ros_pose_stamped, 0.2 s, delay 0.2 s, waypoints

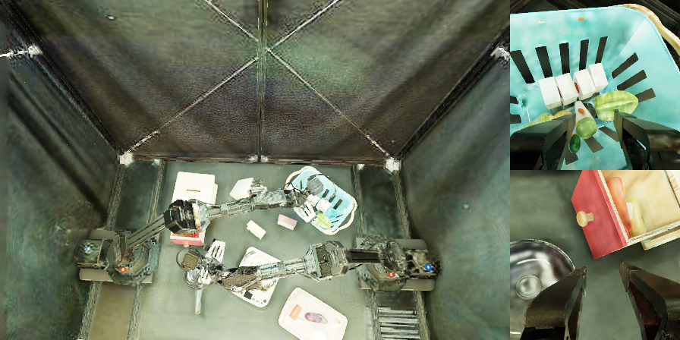R 12 195 105, 52 51 -68, 85 -36 38, 34. L 185 -205 112, 14 -61 -78, -85 -48 22, 41. Camera -210 6 1259, 43 1 -90, 3 -100 0
right_pose: {position: {x: 0.0123, y: 0.1951, z: 0.1052}, orientation: {x: -0.721, y: -0.566, z: -0.397, w: 0.045}}
right_gripper: {position: 0.0341}
left_pose: {position: {x: 0.1853, y: -0.2053, z: 0.1125}, orientation: {x: 0.833, y: -0.445, z: 0.215, w: 0.249}}
left_gripper: {position: 0.0414}

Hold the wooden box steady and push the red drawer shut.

right_pose: {position: {x: 0.0123, y: 0.1954, z: 0.1062}, orientation: {x: -0.721, y: -0.565, z: -0.398, w: 0.046}}
right_gripper: {position: 0.0336}
left_pose: {position: {x: 0.1853, y: -0.2053, z: 0.1125}, orientation: {x: 0.832, y: -0.443, z: 0.217, w: 0.252}}
left_gripper: {position: 0.0426}
